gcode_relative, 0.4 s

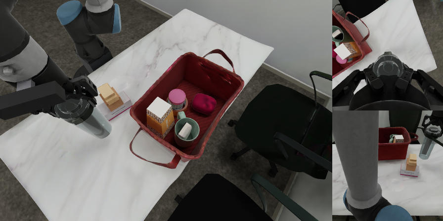R 476 -246 265, -1 0 -100, -45 -89 0, 78. Camera 770 -222 603, -31 33 -89, 74 67 -1

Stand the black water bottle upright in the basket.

G91 G1 X11.1 Y49.4 Z57.3 A-0.2 B-0.1 C16.3 S37.9
